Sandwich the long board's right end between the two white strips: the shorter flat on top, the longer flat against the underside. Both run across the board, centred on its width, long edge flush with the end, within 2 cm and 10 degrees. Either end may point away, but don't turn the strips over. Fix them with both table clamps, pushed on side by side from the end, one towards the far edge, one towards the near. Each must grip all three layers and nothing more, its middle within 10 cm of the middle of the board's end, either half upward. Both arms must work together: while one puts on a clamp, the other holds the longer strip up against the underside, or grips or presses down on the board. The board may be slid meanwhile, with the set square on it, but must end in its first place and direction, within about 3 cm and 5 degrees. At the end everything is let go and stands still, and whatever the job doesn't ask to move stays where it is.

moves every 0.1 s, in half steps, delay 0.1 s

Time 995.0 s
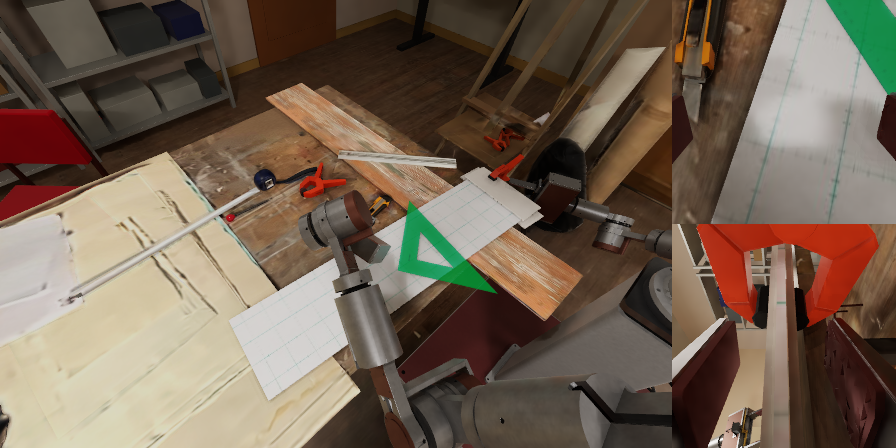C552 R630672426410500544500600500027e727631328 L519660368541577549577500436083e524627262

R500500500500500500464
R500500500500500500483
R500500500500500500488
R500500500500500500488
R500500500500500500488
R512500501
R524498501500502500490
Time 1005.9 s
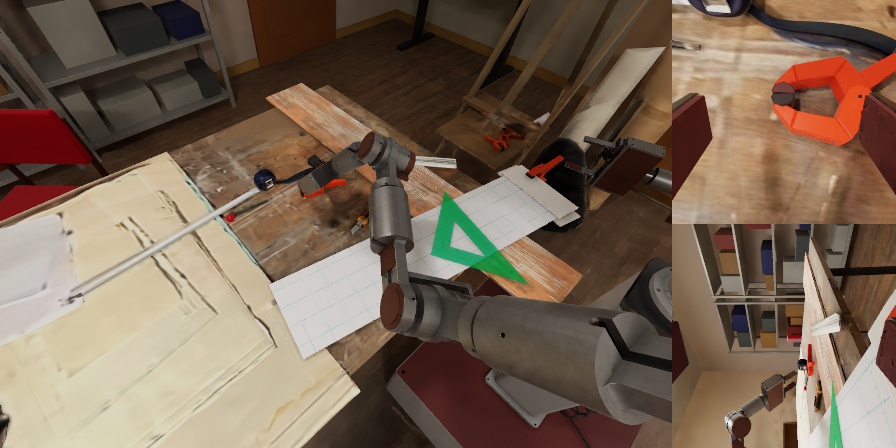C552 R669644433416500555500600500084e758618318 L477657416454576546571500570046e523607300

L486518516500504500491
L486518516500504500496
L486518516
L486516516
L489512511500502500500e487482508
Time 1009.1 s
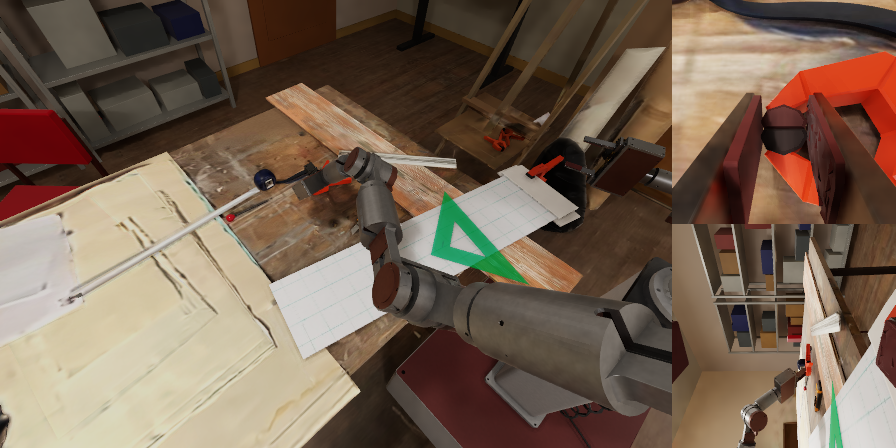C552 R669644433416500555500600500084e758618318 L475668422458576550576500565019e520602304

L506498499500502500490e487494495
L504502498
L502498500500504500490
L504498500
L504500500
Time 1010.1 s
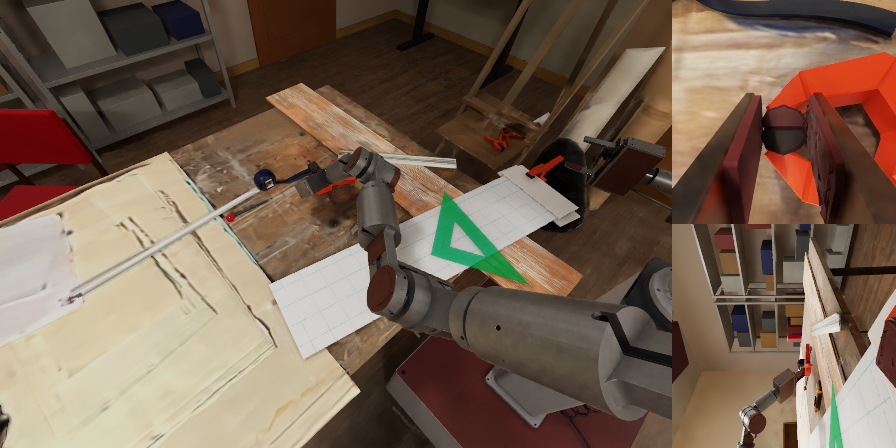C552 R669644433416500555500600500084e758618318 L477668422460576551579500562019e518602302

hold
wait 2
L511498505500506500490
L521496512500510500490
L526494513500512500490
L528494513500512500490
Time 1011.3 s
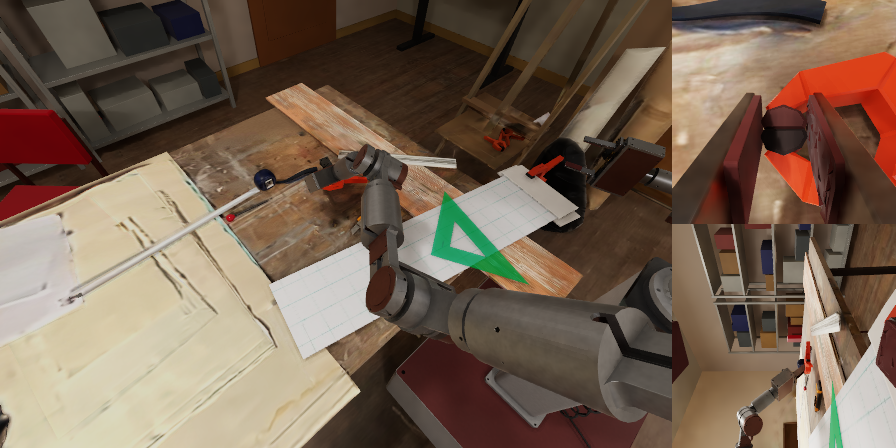C552 R669644433416500555500600500084e758618318 L487666426468577556587501549019e518602302

L527496511500510500490e510508501
L527494511502510500490e512510501
L528494513502512498490
L525496511500512498490
L521498508500508500490
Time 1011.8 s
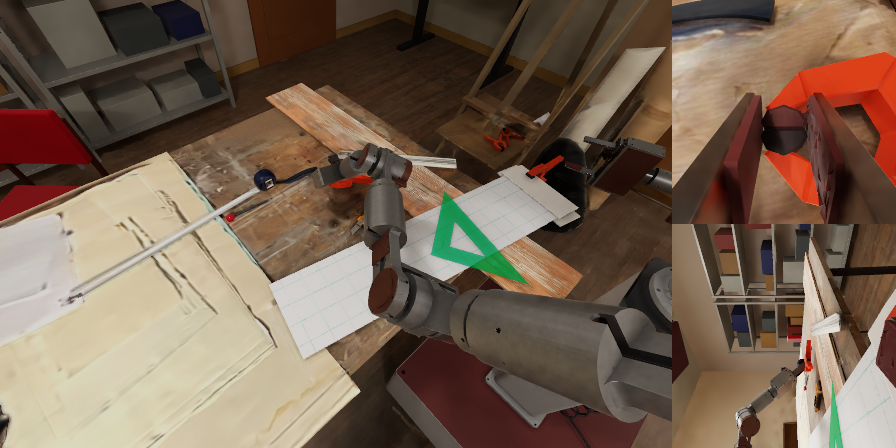C552 R669644433416500555500600500084e758618318 L494666429475577559592500539019e519603302

L521498508500508500490
L525498509500512500490
L525498509500512500490
L523498509500512500490e508506501
L521498508500510500490e510506501
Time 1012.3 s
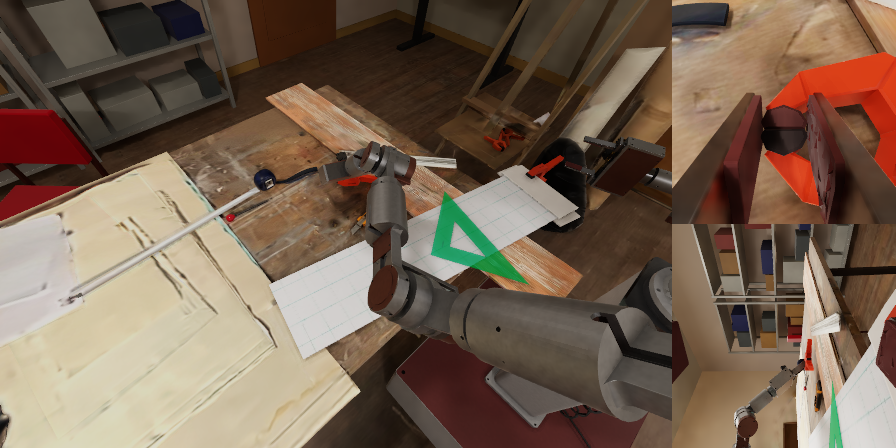C552 R669644433416500555500600500084e758618318 L499665431480577561596501529019e519602303

L521498508500508498490
L515498504500508500490
L515500504500506500490
L513500505500506500490
L513500505502506500490
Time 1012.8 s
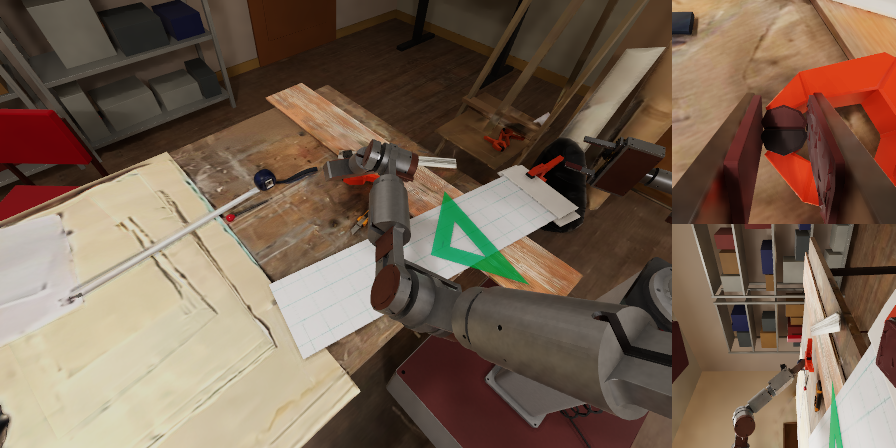C552 R669644433416500555500600500084e758618318 L504665433485577562597501523019e520602303

L513498505502506500490
L510500503500506500490
L508500503
L508500503500504500490
L508498503
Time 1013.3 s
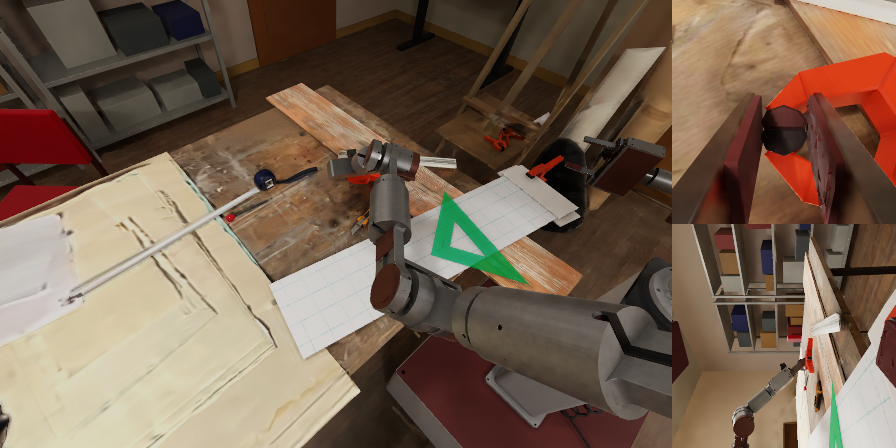C552 R669644433416500555500600500084e758618318 L507665434488576563598500518019e520602303

L506500501500504500490e510506501
L506500501e510506503
L506500503
L504500502500502498490
L506498501
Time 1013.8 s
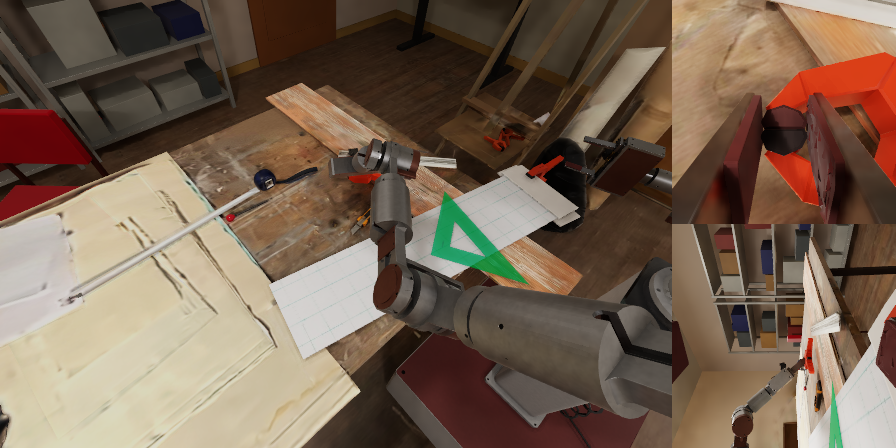C552 R669644433416500555500600500084e758618318 L508665434490576564599500516019e521603303

L506500501500502500490
L504500502
L504500502500504500490
L504500502
L504498502
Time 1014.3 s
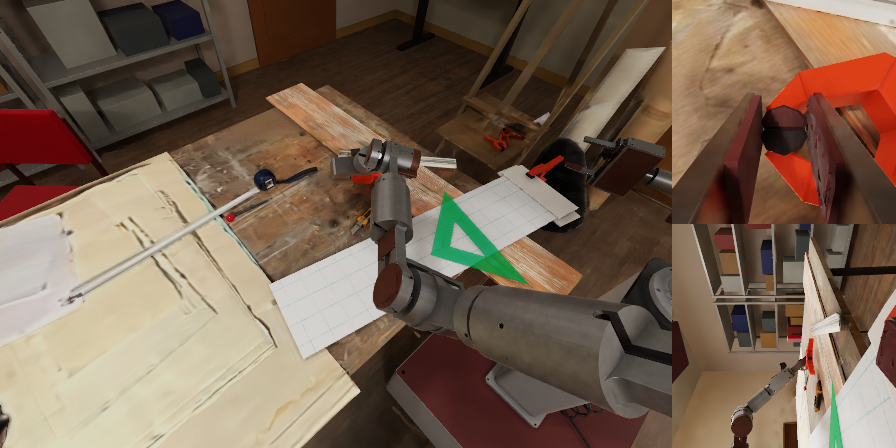C552 R669644433416500555500600500084e758618318 L510664434491576564599500513019e521603304

L504500502500502500490
L504500502
L504498502
L502498502500502500490
hold
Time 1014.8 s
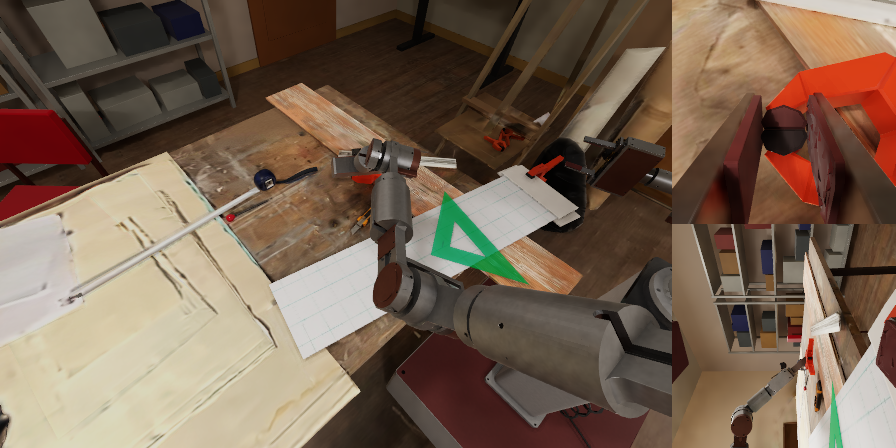C552 R669644433416500555500600500084e758618318 L510665435492577564599500512019e521602304

hold
hold
hold
L512500503500506500490
L525502505500512500490
L529500507500514500490
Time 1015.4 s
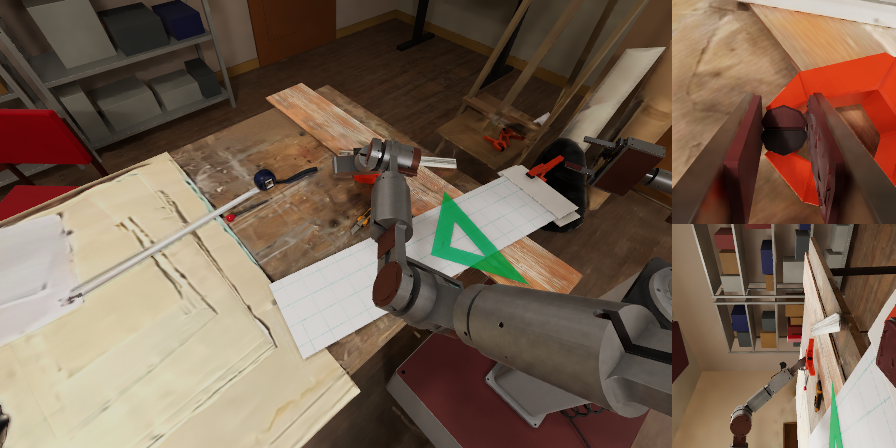C552 R669644433416500555500600500084e758618318 L513665435495577564600500507019e520602304

L529500505500514500490
L529500505500514500490
L521500504500508500490
L521500504500508500490e510504503
L526502501500512500490
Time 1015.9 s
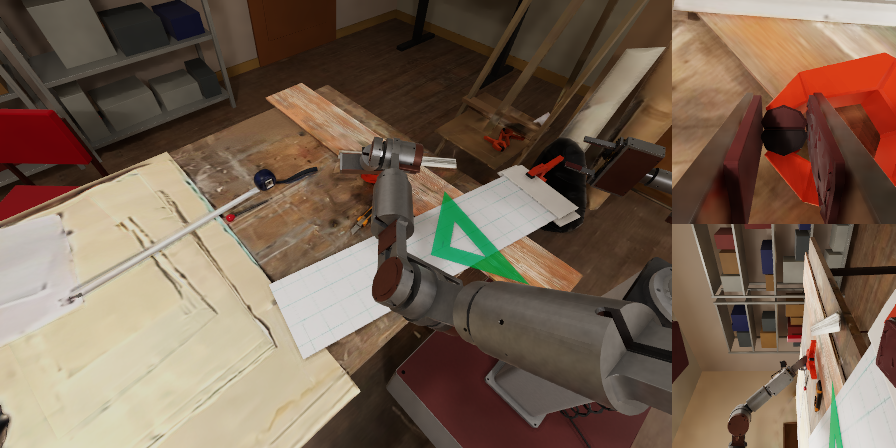C552 R669644433416500555500600500084e758618318 L519664437502576565600501496019e521601305

L530500503500514498490
L528502501500514498490
L528502501500514500490
L518502500500508500490
L518502498500508498490
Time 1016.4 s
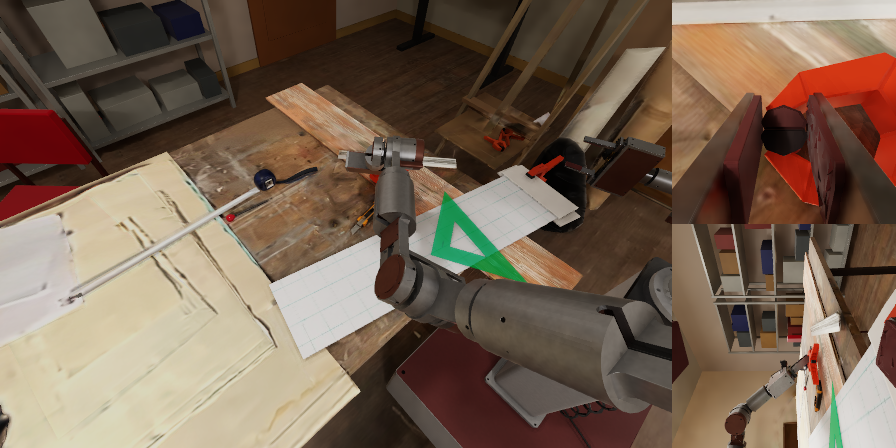C552 R669644433416500555500600500084e758618318 L527665436510577563599501483019e522601306

L524502497500512500490
L526500497500512500490e510506501
L524500497500512500490e510508501
L524502499500510498490
L522502498500508498490
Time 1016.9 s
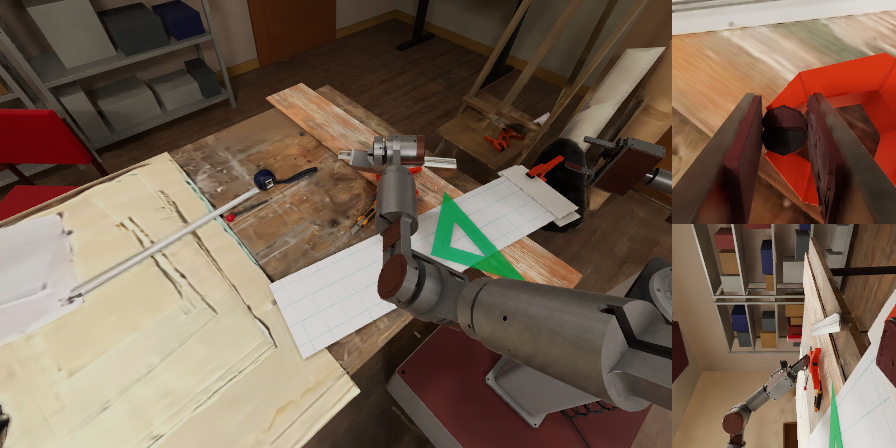C552 R669644433416500555500600500084e758618318 L533666436517577562596500473019e523601307

L516502498500506500490
L512502499500506500490
L512502499500508500490
L514500498500508500490
L512500499
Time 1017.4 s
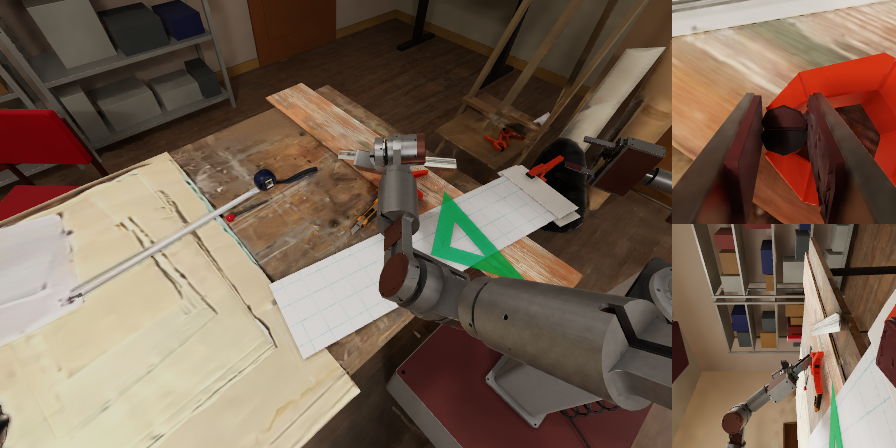C552 R669644433416500555500600500084e758618318 L536666435520577561595500468019e523601307

L510500499500504500490
L510502499500506500490
L510502499
L508500499500504500490
L508500499
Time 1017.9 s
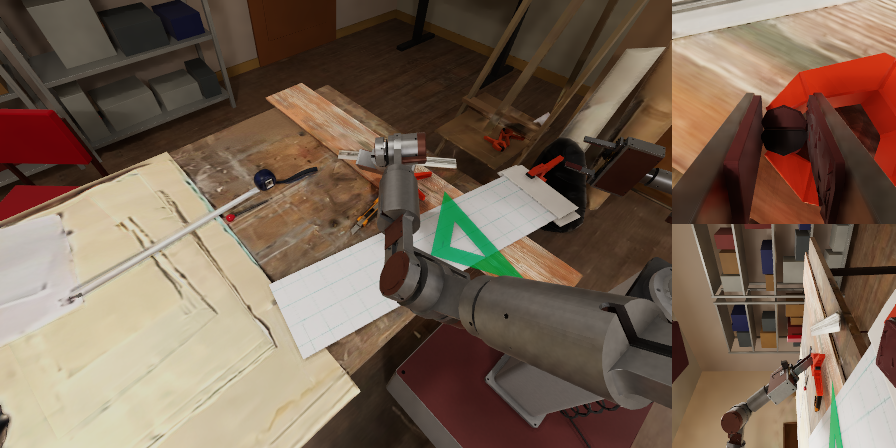C552 R669644433416500555500600500084e758618318 L539666435523577560593501464019e523601308

L508502497
L506502499500504500490
L506500499
L506500497
L504500500500502500490
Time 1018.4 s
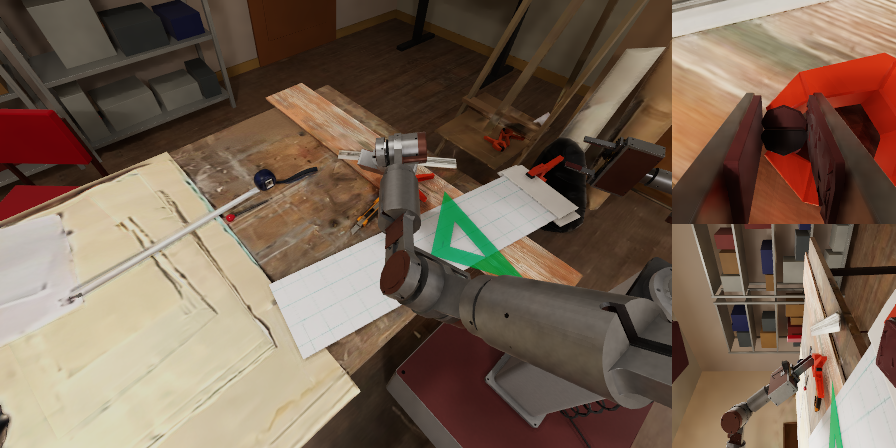C552 R669644433416500555500600500084e758618318 L540666435524577560592501462019e523600308

L506502499
L506500499500502500490
L504502500
L504500500500504500490
L506500499
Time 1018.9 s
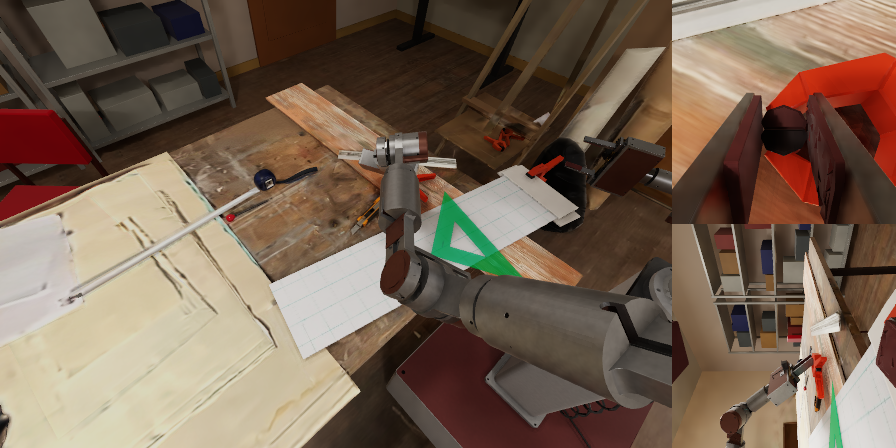C552 R669644433416500555500600500084e758618318 L541667435526577559591501459019e524600308

L506500499
L506500499500502500490
hold
hold
hold
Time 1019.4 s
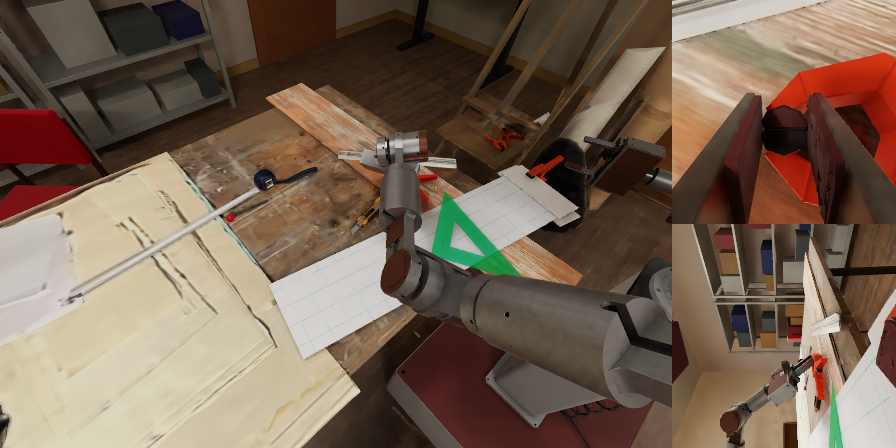C552 R669644433416500555500600500084e758618318 L542667435526577559591501459019e524600308

hold
L500504500
L500510500
L500510500
L500506500
L500504500
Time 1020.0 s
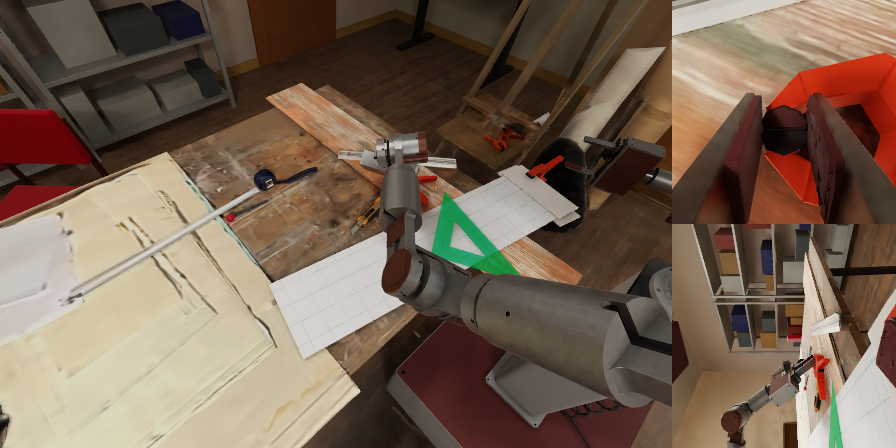C552 R669644433416500555500600500084e758618318 L542668435526577558591501458019e524600308

hold
L500502500500500498519
L502502500500500498519
L500500500500500500512
hold
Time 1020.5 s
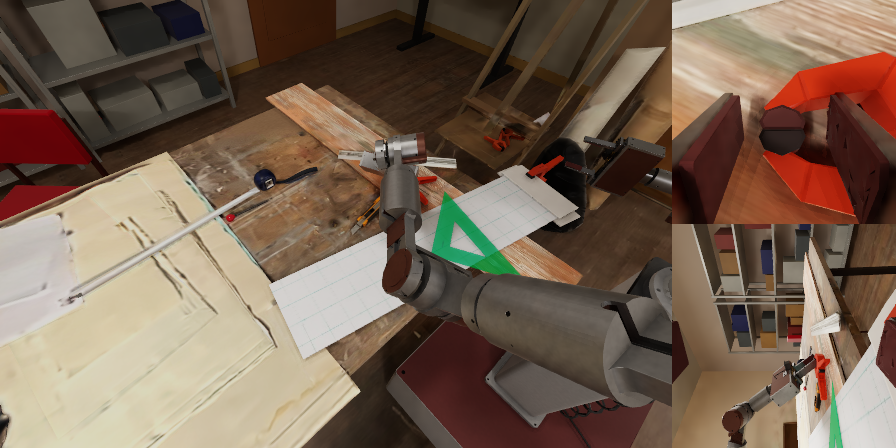C552 R669644433416500555500600500084e758618318 L542669434526577558591500458036e524600308

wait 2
L500488500
L500476500
L500472500
L498472500
L498480500
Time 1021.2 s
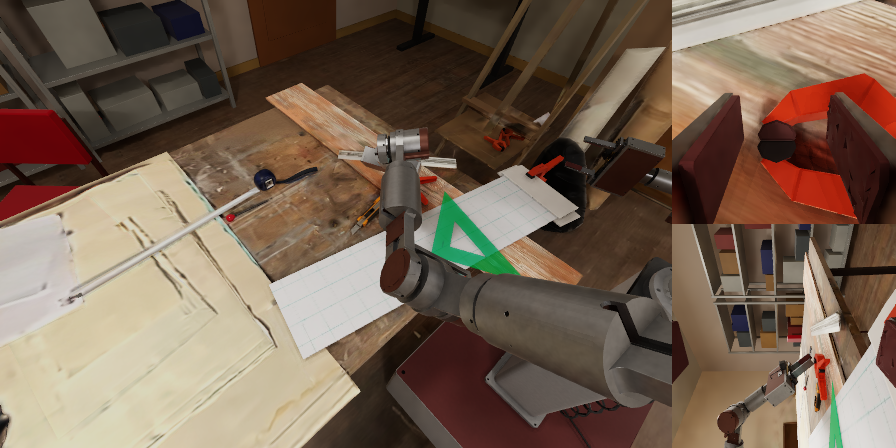C552 R669644433416500555500600500084e758618318 L543663435527576558591500458036e523600308

L500480500
L500476500
L500476500
L500476498500500500463
L498474500500500500463
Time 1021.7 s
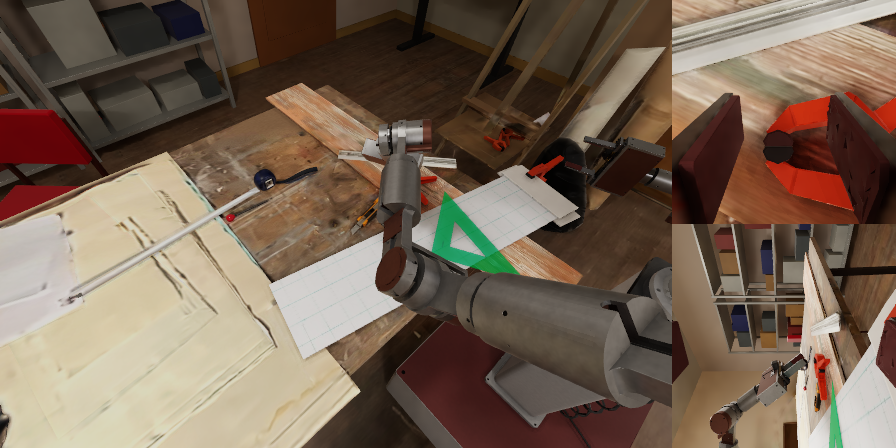C552 R669644433416500555500600500084e758618318 L543657435527576559591500458018e522599308

L498484500500500500482
L500496500e506506499
Le508506499
hold
hold
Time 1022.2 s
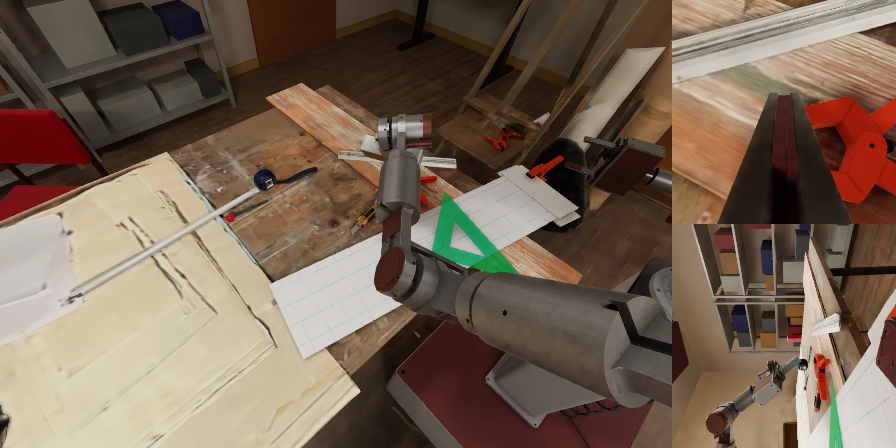C552 R669644433416500555500600500084e758618318 L542655435526577559591500459000e521600307

hold
L497504488500502500500e499510490
L491516455498506496500e494534464
L478532410497512492500e492562430
L461542369497516490500e495582400
L444546339497516492500e500588377
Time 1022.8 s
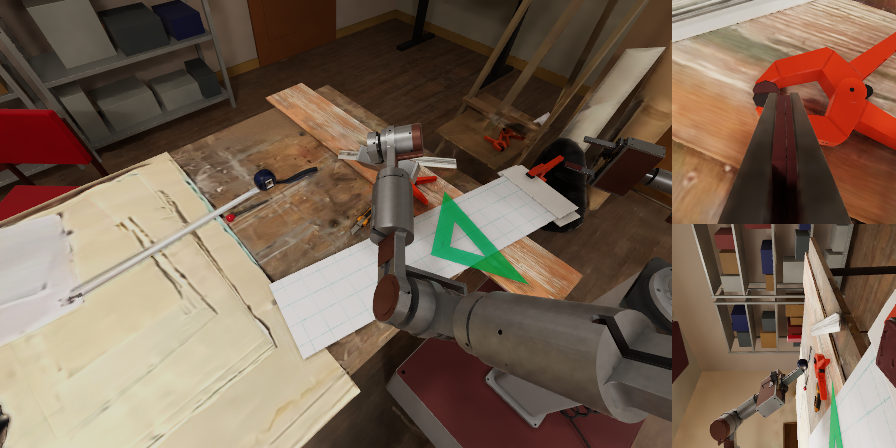C552 R669644433416500555500600500084e758618318 L538660418535576555587497450000e521609294

L432540320500518498500e505584363
L427534311502518502500e511572360
L434526320501516506500e514556372
L447520353501512508500e515538398
L468510409500506504500e509520437
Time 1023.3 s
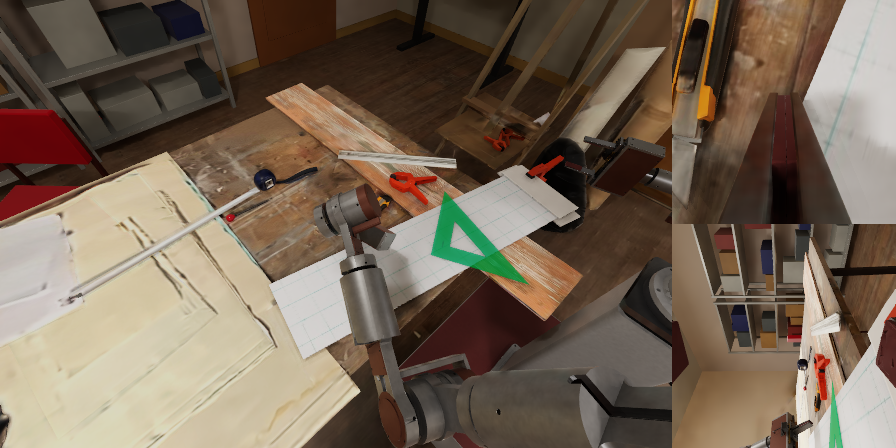C552 R669644433416500555500600500084e758618318 L521667374541576550578500437000e522625266

L488506463e503508475
L499502492
hold
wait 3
R490498499504496498500e501504508
R461490496515490492500e500514522
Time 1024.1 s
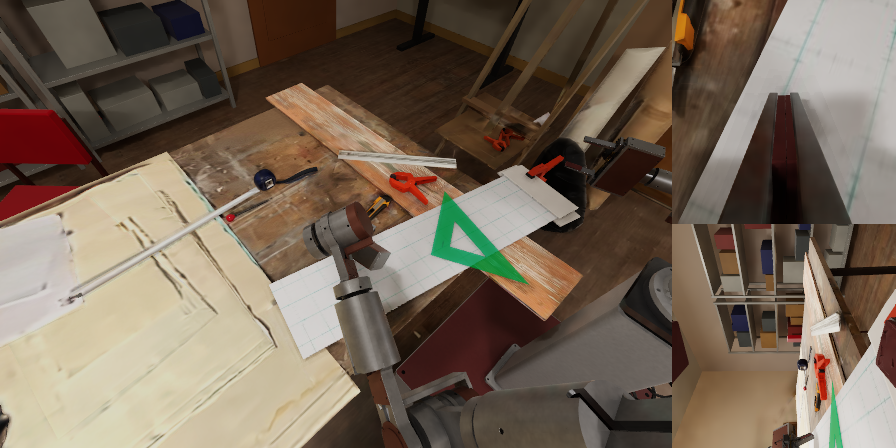C552 R669644433416500554501600501084e757619321 L520668369541577549577500437000e523627259

R424480490531482488500e495528541
R393472480544472483500e489540560
R372466470560466477500e485548578
R361462463576462475500e483552597
R358464453586458474500e478552613
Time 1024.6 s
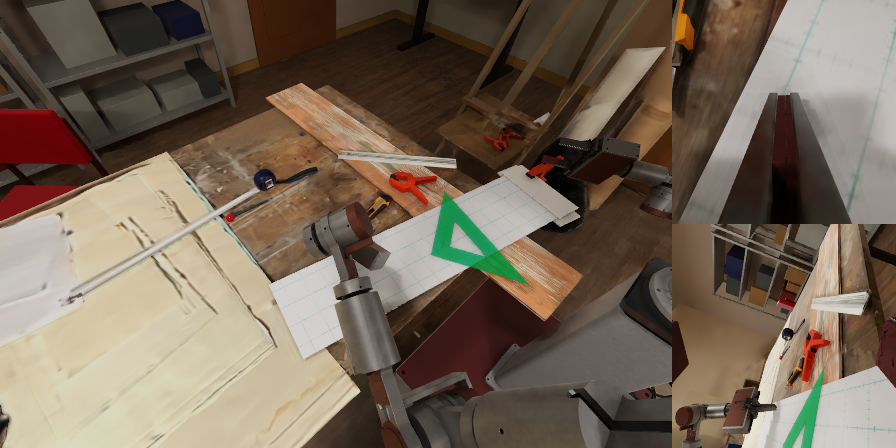C552 R640637427405497530512587548084e755627337 L520668369541577549577500437000e523627259

R363472449598458473500e474548624
R376482451606458474500e470540632
R391494458612458475500e467530638
R408508470616460477500e467518640
R426518488614464479500e469508638
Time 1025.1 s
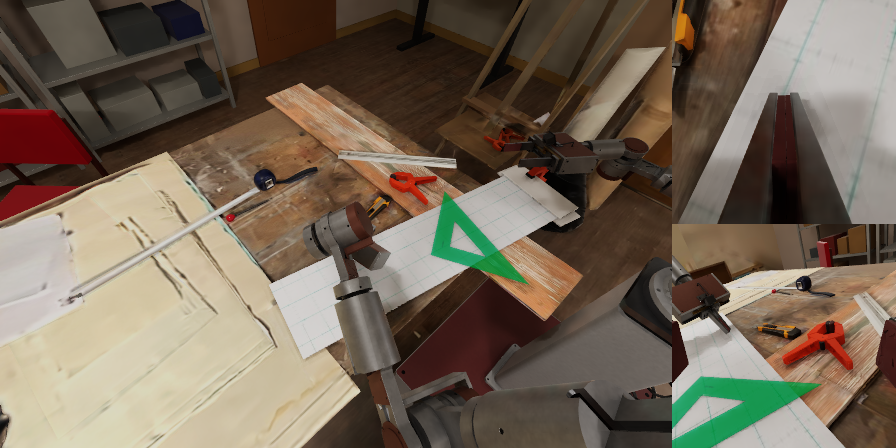C552 R608633415401512494494503600084e748636369 L520668369541577549577500437000e523627259

R442526506611466482500e472496632
R457528525605468482500e473488622
R470528540595474483500e476482609
R479524549583478485500e482478593
R487518548567482486500e486480574
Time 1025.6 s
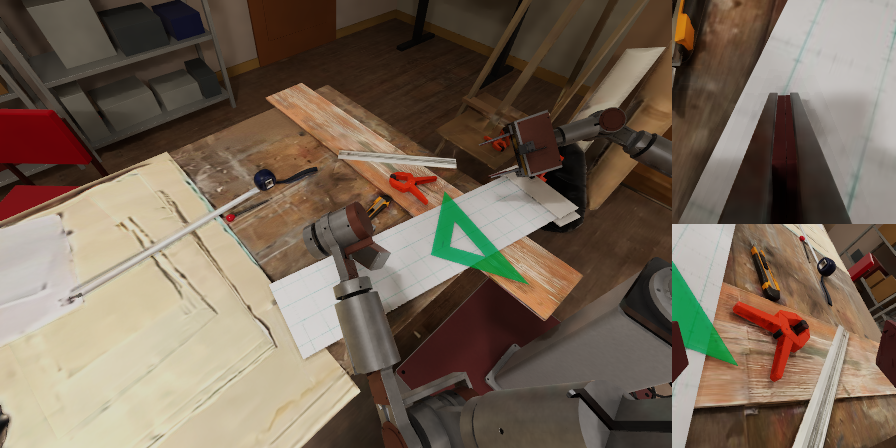C552 R598641421408538491464427558084e742635397 L520668369541577549577500437000e523627259

R492510539549488490500e490482553
R497506525528492495500e495488531
R499502510510496497500e497496512
hold
hold
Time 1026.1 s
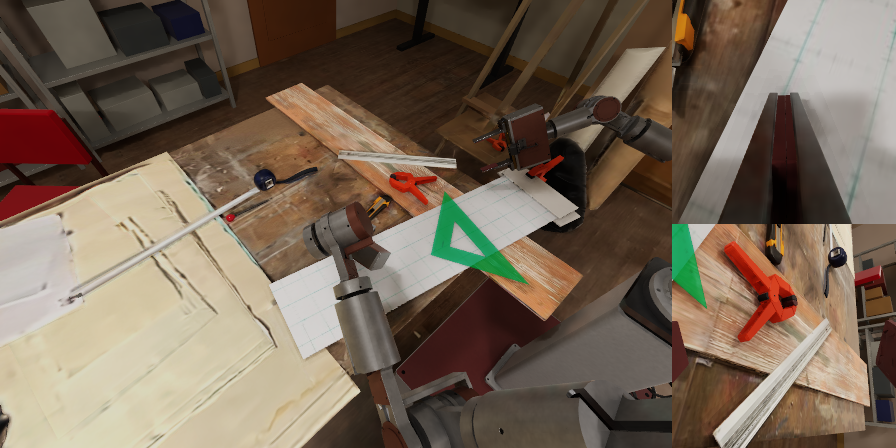C552 R597642426411544494457418537084e737632408 L520668369541577549577500437000e523627259

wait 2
R491504495506496499500e490502503
R465520478517484494500e459502515
R435536457535468486500e419498531
R411544445552454480500e380490546
R403548444568442474500e355476554
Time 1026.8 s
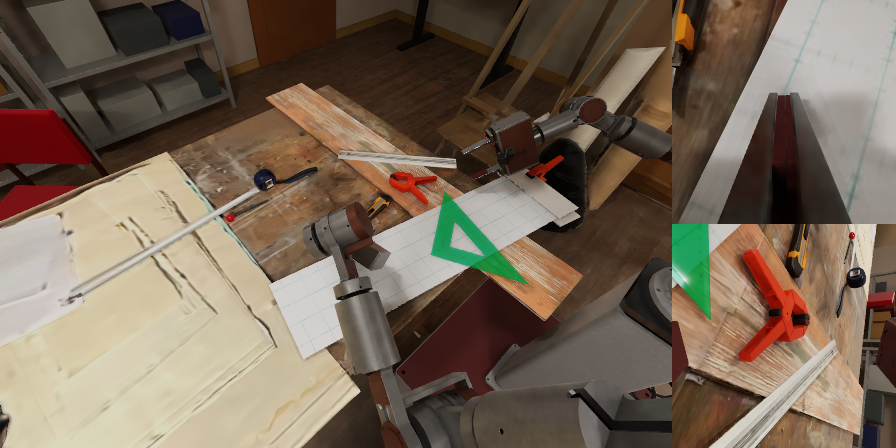C552 R583651417420558487442419496084e720628415 L520668369541577549577500437000e523627259

R405544456579436469500e342458560
R413536481587434468500e337438558
R427522514589436466500e345424554
R440504543587444466500e360414544
R454484559577454469500e385416533
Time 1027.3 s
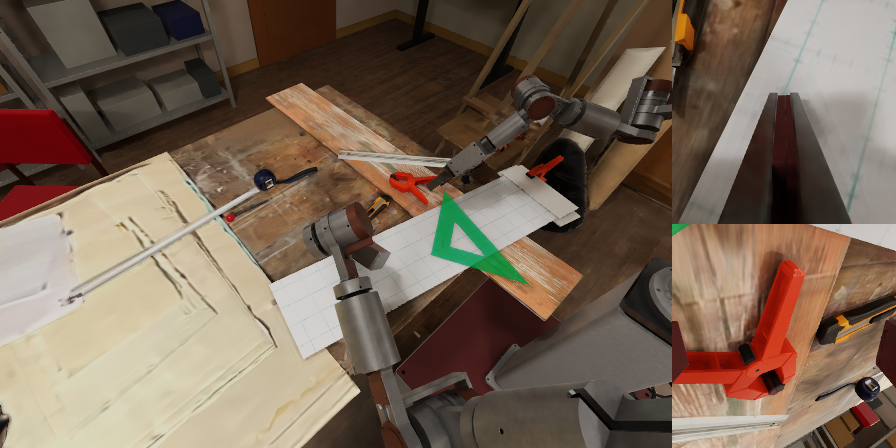C552 R565659417445583503447468421084e689617426 L520668369541577549577500437000e523627259

R468474558560468475500e414430522
R480478538537482486500e449456510
R492490515513494494500e480482502
R498498502
hold
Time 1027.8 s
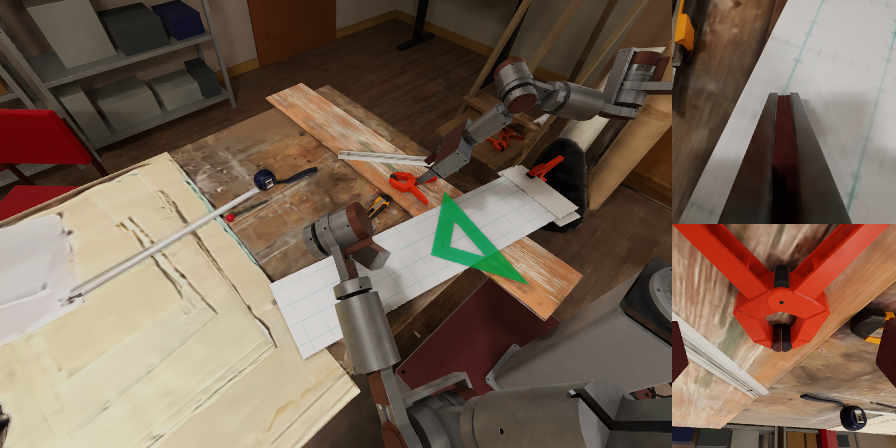C552 R561656425454586520459499409084e674606429 L520668369541577549577500437000e523627259

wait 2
R498512502
R496524500 L500502500
R496528500e502530468
R496528500e502534464
R498528498500504500500 L500502500
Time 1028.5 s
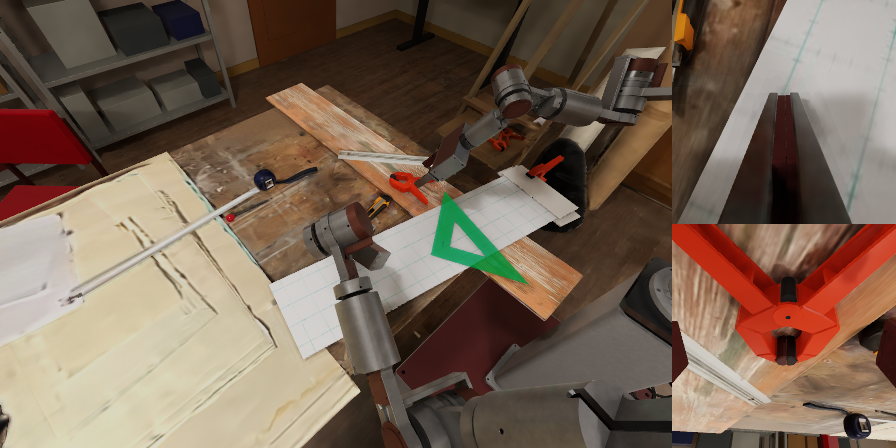C552 R560662425455587521458500409084e673609426 L520668369541577549577500436000e523627259

R492524501 L500504500
R488524503 L500504500
R489524505
R491522505 L500504500
R490520503 L500506500
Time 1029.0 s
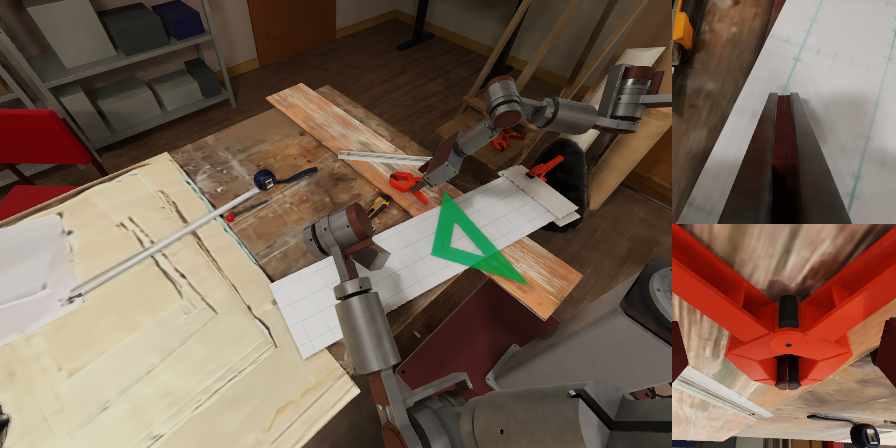C552 R558667426455587522457500410084e673611422 L520668369541577549577500436000e523627259

R492514501 L500504500
R504508498
R513508494
R515508494e515516492
R508506497e509512491
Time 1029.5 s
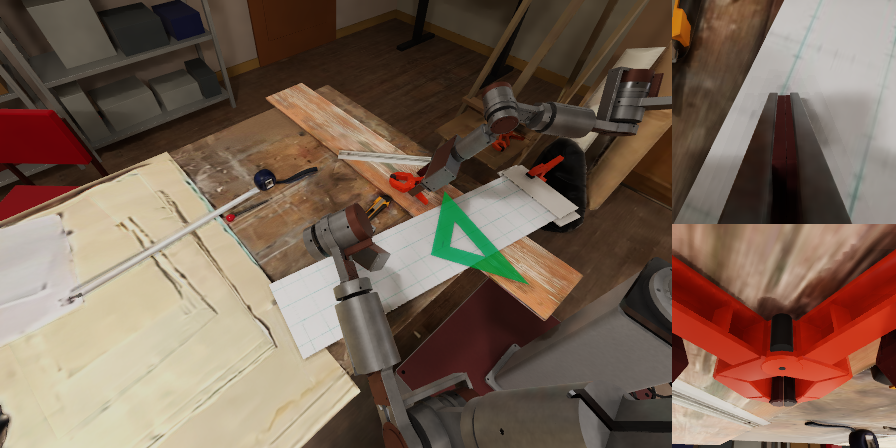C552 R558670425454586521457500410084e674612421 L520669369541577549577500436000e523627259

R508502495
R511502495
R511502495
R508502497
R506506497
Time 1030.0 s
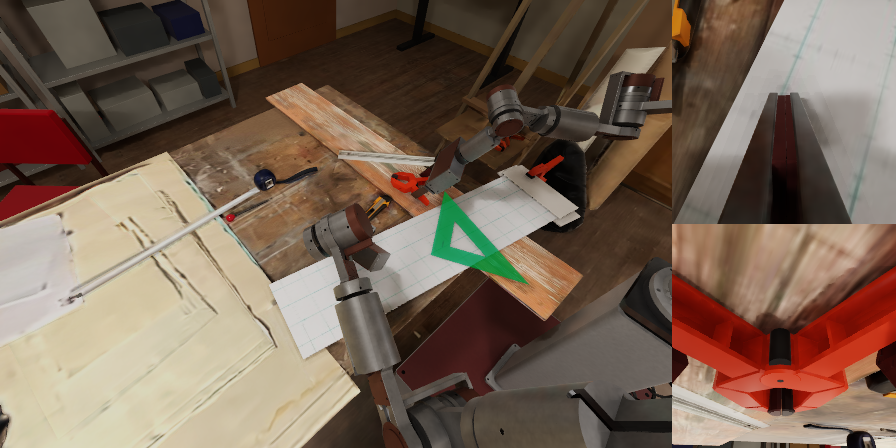C552 R560671424454586521458500409084e676614421 L520669369541577549577500436000e523627259

R504508498
R504506500
R504502500500500500483
R506500497500500500483
R506500497500500500490
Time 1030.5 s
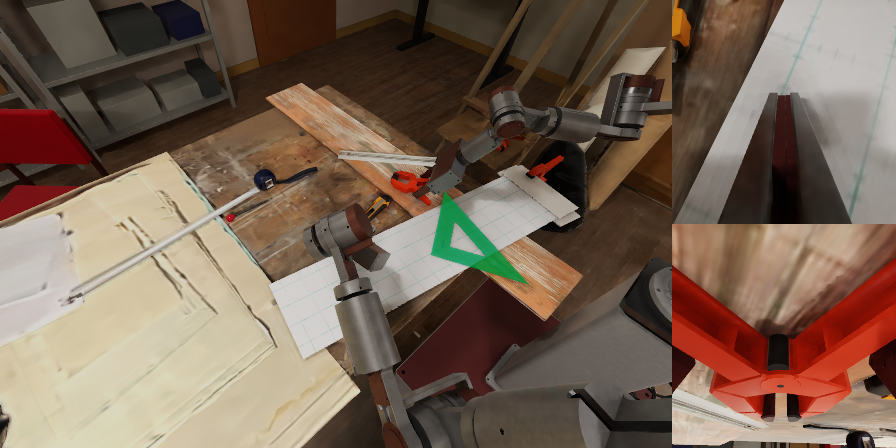C552 R561671424454586521458500409072e677615421 L520669369541577549577500436000e523627259

R506502497500500500479
R506502497500500500479
R506502497500500500489
R506502499500500498495
R504500500500500498460
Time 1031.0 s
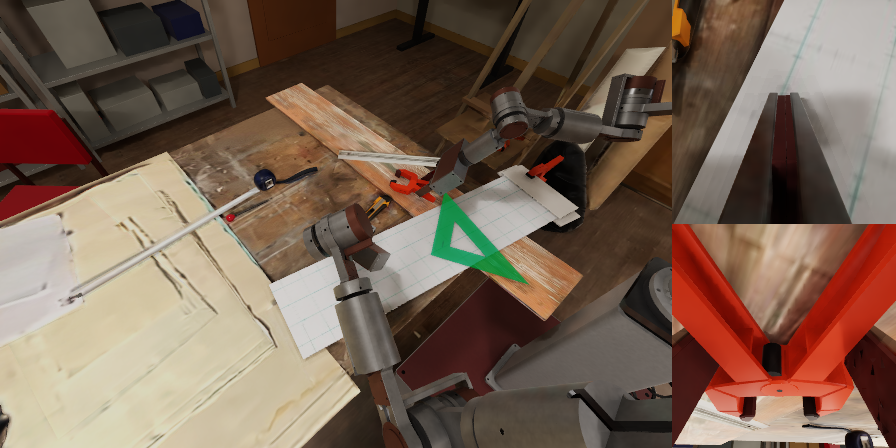C552 R562671423454586521458500409050e678615421 L520669369541577549577500436000e523627259

R502498498500500500460
R502496500500500500460
R502496500500500500460
R500496500500500500460
R500496500
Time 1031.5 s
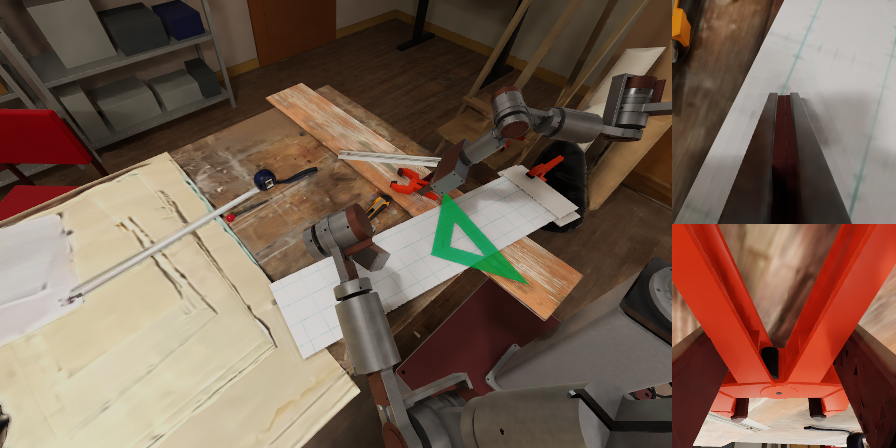C552 R563671423454586521458500409045e678615421 L520669369541577549577500436000e523627259

R500496500
R500494500
R500494500
hold
hold
